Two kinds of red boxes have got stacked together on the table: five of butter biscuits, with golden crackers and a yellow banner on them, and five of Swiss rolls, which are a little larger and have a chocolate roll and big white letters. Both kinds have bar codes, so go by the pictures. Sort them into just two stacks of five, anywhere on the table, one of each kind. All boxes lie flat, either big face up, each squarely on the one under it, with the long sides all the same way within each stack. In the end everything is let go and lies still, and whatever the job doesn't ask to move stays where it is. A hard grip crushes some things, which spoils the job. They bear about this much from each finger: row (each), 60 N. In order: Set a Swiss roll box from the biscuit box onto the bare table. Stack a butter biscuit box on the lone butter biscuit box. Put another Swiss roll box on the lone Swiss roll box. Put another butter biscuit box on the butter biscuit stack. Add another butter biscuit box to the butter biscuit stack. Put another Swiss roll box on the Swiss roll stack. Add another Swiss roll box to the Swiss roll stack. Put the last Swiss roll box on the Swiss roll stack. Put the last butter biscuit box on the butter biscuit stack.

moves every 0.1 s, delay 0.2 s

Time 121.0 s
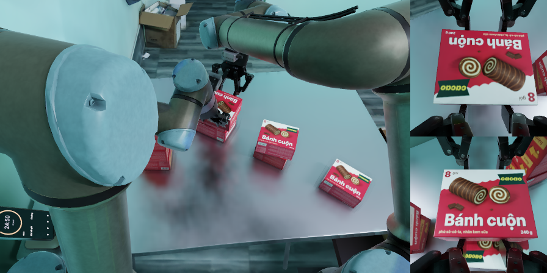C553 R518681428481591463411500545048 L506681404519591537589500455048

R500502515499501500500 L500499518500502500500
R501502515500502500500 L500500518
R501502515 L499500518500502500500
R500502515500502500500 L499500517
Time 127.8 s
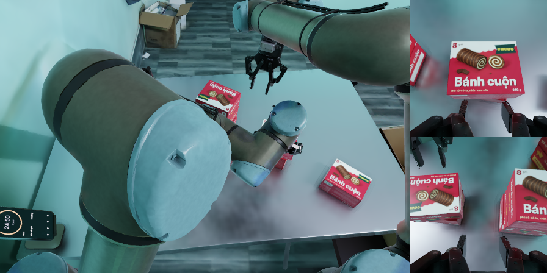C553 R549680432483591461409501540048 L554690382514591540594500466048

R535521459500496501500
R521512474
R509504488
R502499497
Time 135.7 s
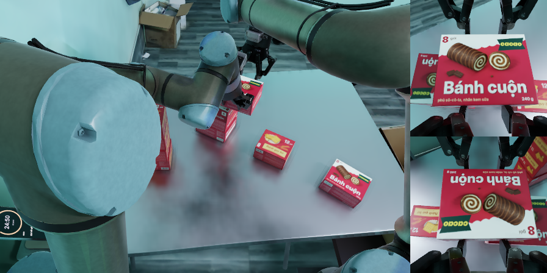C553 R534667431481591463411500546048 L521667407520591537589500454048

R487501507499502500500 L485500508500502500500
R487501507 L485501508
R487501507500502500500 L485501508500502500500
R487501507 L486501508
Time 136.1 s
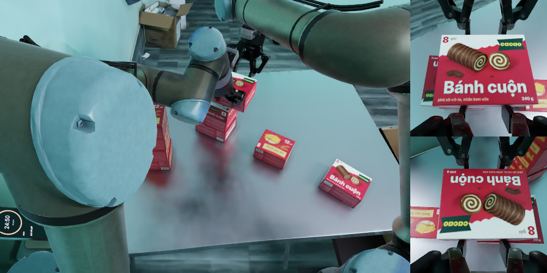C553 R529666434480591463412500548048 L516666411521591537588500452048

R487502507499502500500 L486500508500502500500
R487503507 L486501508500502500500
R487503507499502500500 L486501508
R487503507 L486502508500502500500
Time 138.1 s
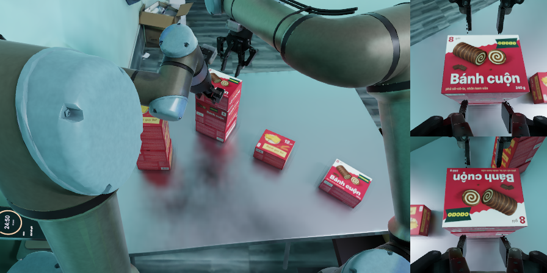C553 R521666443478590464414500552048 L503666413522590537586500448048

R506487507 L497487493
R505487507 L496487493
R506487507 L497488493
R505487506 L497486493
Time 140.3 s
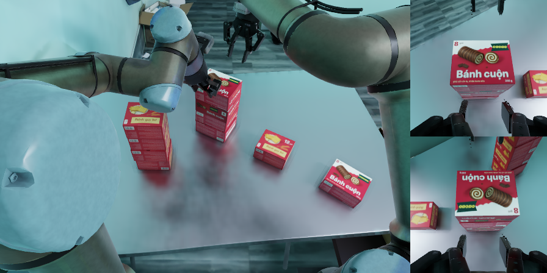C553 R528657448478590463415500552048 L500654408522590537586500448048

R584537481501503499500
R593542471501504499500
R598545460501504500500
R599546447501505500500
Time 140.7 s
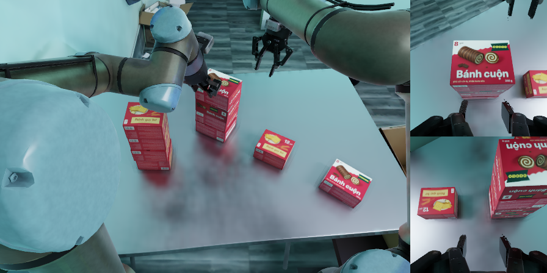C553 R554669443477591465417501555048 L500654408522590537586500448048

R597545436500505500500
R590543427500504500500
R581541420500504500500
R569537418500504500500
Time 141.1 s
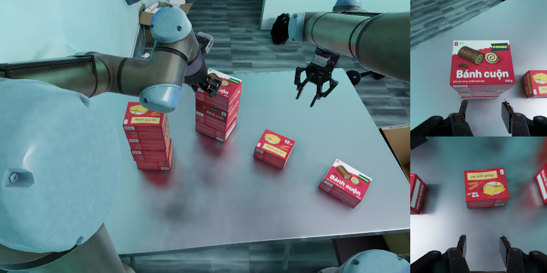C553 R589686423475591466420501560048 L500654408522590537586500448048

R557533419500504500500
R545527425
R533521435500502501500
R523515450
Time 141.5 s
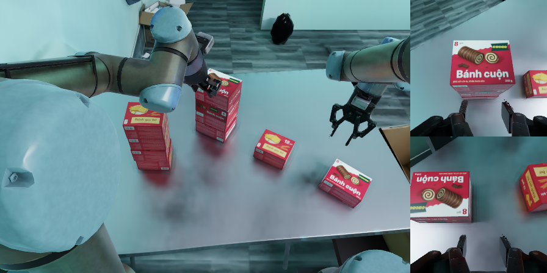C553 R613700394474591467423501563048 L500654408522590537586500448048

R513509469
R506503486
R501500498
hold
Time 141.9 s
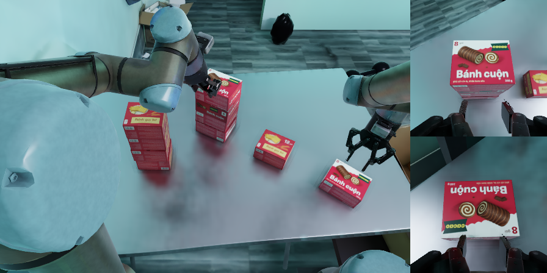C553 R621705377472590467424500565048 L500654408522590537586500448048

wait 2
L516506493500501501500
L551520475499503501500
L581532456500504500500
L576530455500504499500
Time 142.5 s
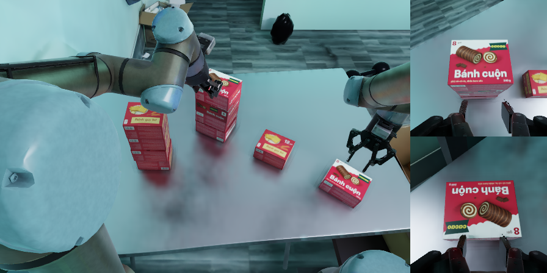C553 R621705376473590467424500565048 L504656407522591536585500448048

L541517474
L511504493
hold
hold
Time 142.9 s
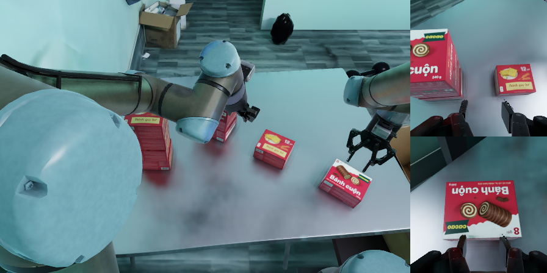C553 R621705376473590467424500565048 L525664394524591535583500444048

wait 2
L510503499
L539514494500502501500
L580531483499504501500
L616549465499505501500
L636564443500506500500
L591546456500504500500
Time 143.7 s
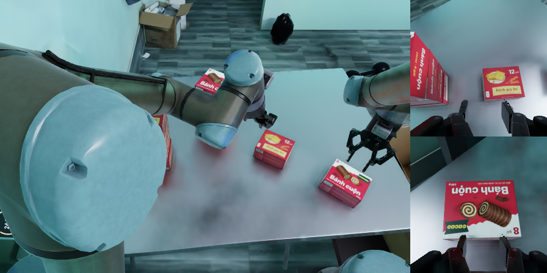C553 R621705376473591468424500565048 L543671390524591534581500442048

L587551444500504500500
L583554434500504500500
L576549438501504500500
L552540448501503500500
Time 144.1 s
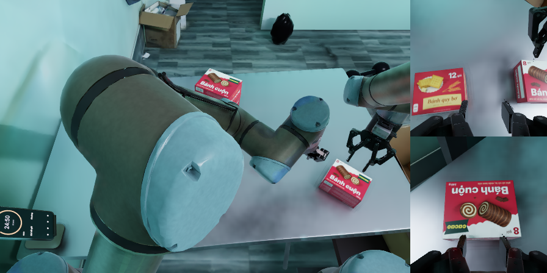C553 R621705376473591468424500565048 L579690372526591532578500438048

L532526465
L528522469
L507506492
hold
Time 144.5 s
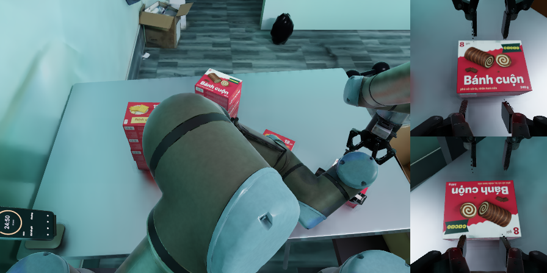C553 R621705376473591468424500565048 L599704353527591532576501435048

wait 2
R504502502 L506503501500499499500
R507504504500497500500 L511505501500497499500
R507511503 L510511501500497500500
R504516500 L505514500
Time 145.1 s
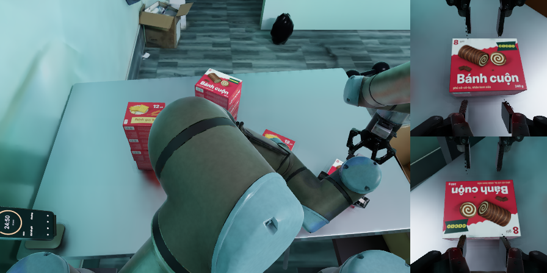C553 R622705377473591468423500564048 L601705352527591532576500436048

R501519499 L501518500
R501519497 L502517501
R500519497 L501517500
R501518497 L501515501
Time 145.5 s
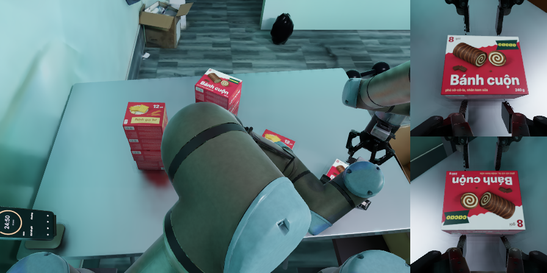C553 R623710378473591467422500563048 L602710352526591533578500437048

R501514497 L501512500
R498508494 L504507504
R495504491 L506502507
R495502492 L505500506
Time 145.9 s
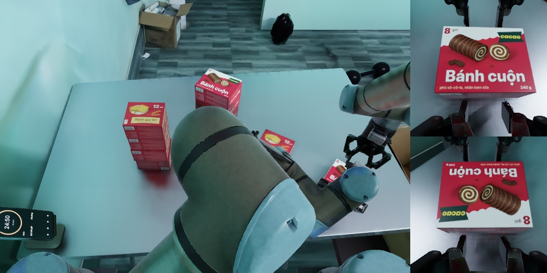C553 R623715378473591467422500563048 L603715352526591533578500437048

R496501495 L503501504
R498501496 L502501503
R498499496 L502500503
R499498497 L500498502
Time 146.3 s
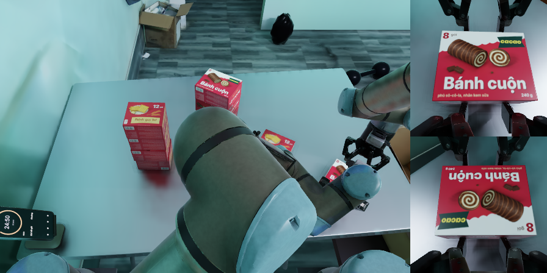C553 R622715376473591467422500563048 L604715354526591533578501437048

R499492498 L500492501
R499488498 L500486501
R499484498 L501481501
R500483499 L500480501
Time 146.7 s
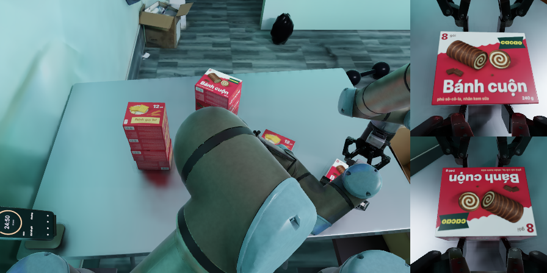C553 R622714375473591467422500563048 L605714354526591533578501437048

R500484499 L500481501
R500490499 L500486501
R500496499 L501493501
L501497501
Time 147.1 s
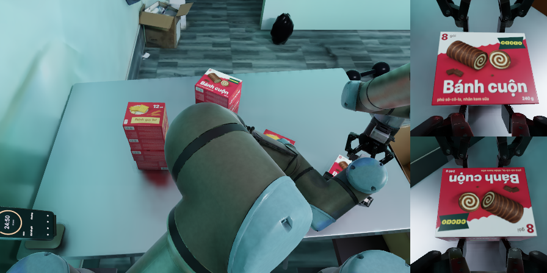C553 R621708375473591467422500563048 L605709354526591533578501437048

L501498501
L501497501
L501497501
L501498501
L500498501
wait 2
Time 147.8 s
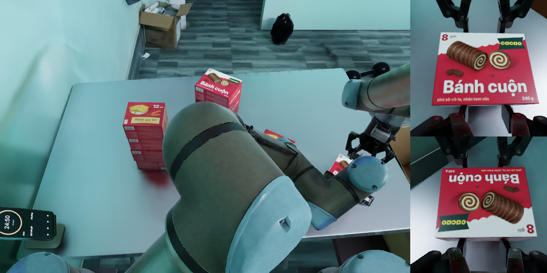C553 R621707375473591467422500563048 L605708354526591533578501437048

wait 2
R496497502 L496497503
R491494505 L491494506
R488491507 L488492508500499500500
R487491507 L487492508
